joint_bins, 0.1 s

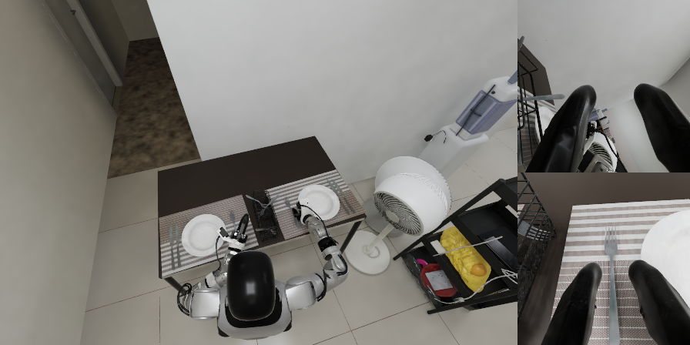R joints -31 -61 30 13 67 26 3, 394 -230 97, 81 22 -54, 23 -97 -6, 21. L joints -15 27 -52 -35 -82 -36 18, 293 9 256, 87 -40 29, -37 -12 92, 30. Camera -123 -26 1061, 62 -4 -79, -9 -100 -3

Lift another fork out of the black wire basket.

128 126 126 127 133 129 131 82 128 128 128 128 128 128 128 113
